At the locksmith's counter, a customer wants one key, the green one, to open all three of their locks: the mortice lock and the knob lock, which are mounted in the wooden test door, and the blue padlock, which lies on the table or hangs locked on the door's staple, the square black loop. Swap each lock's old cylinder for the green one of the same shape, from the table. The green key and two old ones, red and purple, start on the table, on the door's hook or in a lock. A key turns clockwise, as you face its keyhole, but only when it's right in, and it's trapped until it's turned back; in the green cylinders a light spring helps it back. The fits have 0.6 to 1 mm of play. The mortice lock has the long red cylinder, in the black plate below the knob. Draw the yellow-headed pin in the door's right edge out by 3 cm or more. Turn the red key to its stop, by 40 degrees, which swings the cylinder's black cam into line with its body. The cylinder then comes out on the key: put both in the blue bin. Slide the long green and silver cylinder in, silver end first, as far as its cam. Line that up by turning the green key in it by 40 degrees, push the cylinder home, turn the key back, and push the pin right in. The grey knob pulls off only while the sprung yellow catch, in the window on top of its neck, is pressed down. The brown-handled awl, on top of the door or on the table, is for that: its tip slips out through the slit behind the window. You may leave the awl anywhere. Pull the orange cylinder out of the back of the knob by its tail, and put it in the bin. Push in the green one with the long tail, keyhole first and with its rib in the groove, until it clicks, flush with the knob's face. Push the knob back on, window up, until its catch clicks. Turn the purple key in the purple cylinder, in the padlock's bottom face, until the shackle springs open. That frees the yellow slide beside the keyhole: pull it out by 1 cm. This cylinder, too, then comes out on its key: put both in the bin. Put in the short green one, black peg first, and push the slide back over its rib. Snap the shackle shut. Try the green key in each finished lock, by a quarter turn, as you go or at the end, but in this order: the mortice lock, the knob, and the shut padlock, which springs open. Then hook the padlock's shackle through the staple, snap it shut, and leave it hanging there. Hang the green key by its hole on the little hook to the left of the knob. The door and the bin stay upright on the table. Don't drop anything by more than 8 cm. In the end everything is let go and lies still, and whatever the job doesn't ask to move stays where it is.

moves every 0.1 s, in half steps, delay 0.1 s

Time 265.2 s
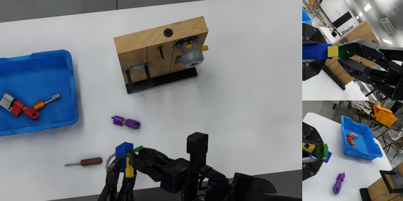C578 R491753270425553539566565538030e614683223 L484761268518497598581558487028e441695175

R502502504523470508490
R502502504523470508490e499498506
R502502504523470508490e495500506
R502502504521472510490
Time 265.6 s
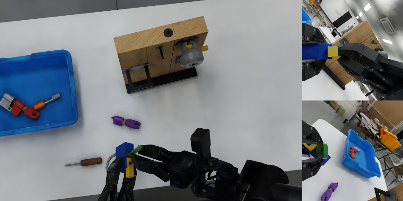C578 R491753270414541529550560562030e615681225 L484761267518497598581558487028e441695175

R502502504523472510490
R502502504523472510490
R500502504523472508490
R500502504523472508490
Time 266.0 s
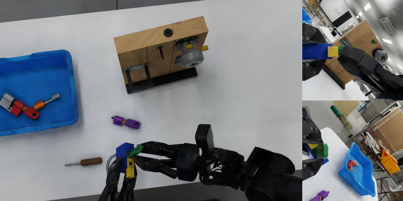C578 R492753270406531516530552580030e612682228 L485761267518497598581557487028e441695175

R500502504523470510490
R500502504523470510490
R500502504523472508490
R500504504525472508490
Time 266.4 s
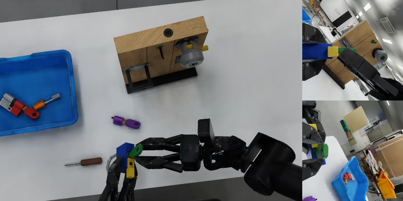C578 R492754270402522499508539592030e605684231 L485761267519497598581557486028e441695175

R500504504525470510490
R505494507514484505490
R513484511
R521476510500500498490
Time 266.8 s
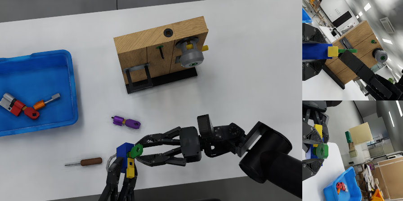C578 R493753270402517487492527596030e597686234 L485761267518497598581557486028e441695175

R519474512
R527464514
R533456517
R527468531497514490490e563468494 L501500506499500516490
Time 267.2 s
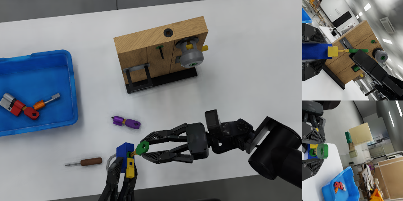C578 R497747272402518487492528596030e605682235 L485761267518497598581557487028e441695174

R516480540496526480490e565464490 L505500512497498532490
R513478535496528480490 L509496511499498536490
R513478533496526480490 L511496507497498536490
R513478537494526477490 L509498509497498536490
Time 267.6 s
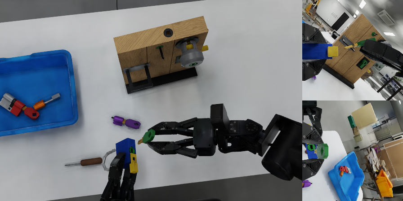C578 R501744279405531504514531594030e617675234 L486762271517503598565574487028e438693170

R510474541496528480490 L509496509499498536490
R510474541498528480490 L509498509497500536490
R511478537496528480490 L511496511497500534490
R509476539498528482490 L513496511497500534490
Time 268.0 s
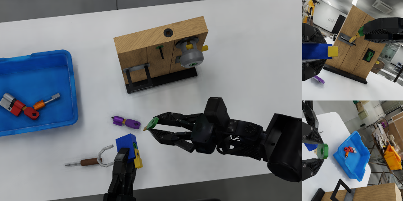C578 R504741287415547522540531586030e623669234 L487761274514509599542589485028e438692167

R508474541498528482490 L515498511497500536490
R510476541498530482490 L515496511497502536490
R508474543500530482490 L513498511497502536490
R507476539499530484490 L513496515497502536490
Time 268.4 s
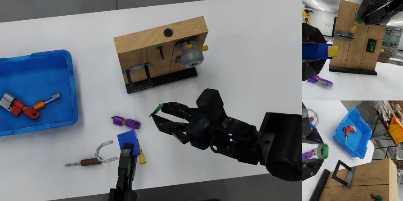C578 R507738296430560539563526573030e623667236 L488762277511516598516597483028e440693166

R504474541499530484490 L514496517497504536490
R504476541499530484490 L514494517497504534490
R504472543501530486490e465524511 L512494517497504536490e515506509
R504474543501532486490e459528510 L514494517497506536490e513506513
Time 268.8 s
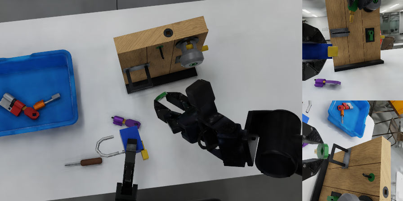C578 R509735304449569552581518556030e619669239 L490762280508522597488597479028e442694169

R505478539501534486490 L511500515495506536490
R505480539501532486490 L509498517497506536490
R506480541501532486490 L510496519497506536490
R506478543503532486490 L510498519495508536490
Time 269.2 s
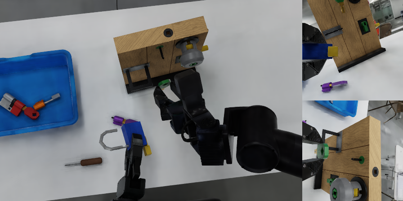C578 R511732311472573562594508534030e609674242 L491762283505528596462589476028e444695172

R506478543503532486490 L510496519497508536490
R502484526503518492490 L506496519497508538490
R497490512 L506498519495508538490
R503496506 L506496521495510536490
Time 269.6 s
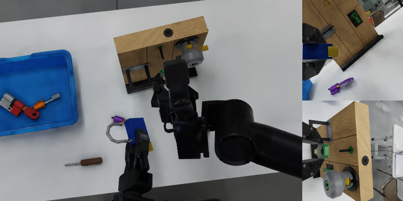C578 R512729317488574566598500518030e600677245 L493762286502533594438575475028e443696178

R501496506 L504496520495510536490
R501496506 L506496521495510536490
R502496504 L508492521495512536490
R502498502 L508492523495512534490
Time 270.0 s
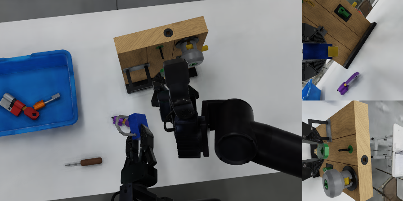C578 R512729317488574566598500518030e600677245 L495762289499539592419554477028e440696185

R500498502 L504492524495510534490
L506492523495512536490
L508490523495512534490
L506490523495512534490
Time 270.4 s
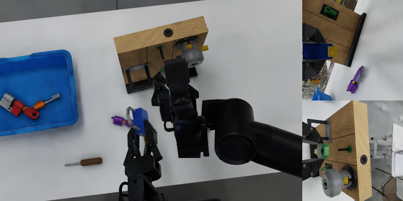C578 R512729317488574567598500518030e600677245 L496763292496544590406529482028e438695192

L508488523493512533490
L508490523493512533490
L508488527495514534490
R499500506 L504490524498508520490
